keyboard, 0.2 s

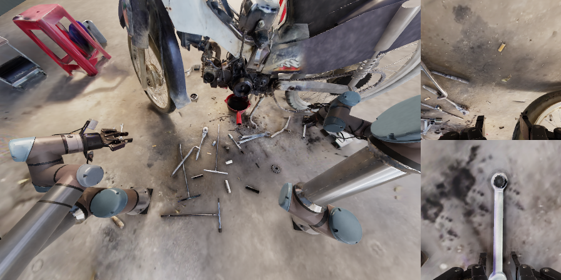R 647 762 447, 6 99 14, -92 0 40, 32. L -471 539 275, 52 71 48, -68 0 73, 48. Camera 782, -5 91 41, 100 6 0

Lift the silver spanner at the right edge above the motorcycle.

R> f2 x1
